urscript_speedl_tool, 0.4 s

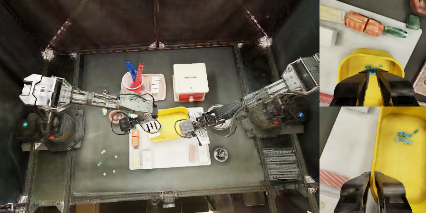R 105 925 220, -53 83 -16, -32 -2 95, 5. L -44 889 256, -3 100 0, -34 -2 94, 10. Camera 976, -1 93 36, 100 1 0

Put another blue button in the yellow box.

speedl(in_tool([0.000, 0.000, 0.000, 0.00, 0.00, 0.00]), a=5) # right
rq_move(255) # right
speedl(in_tool([-0.022, 0.007, 0.061, 0.00, 0.00, -0.02]), a=5) # left
rq_move(255) # left
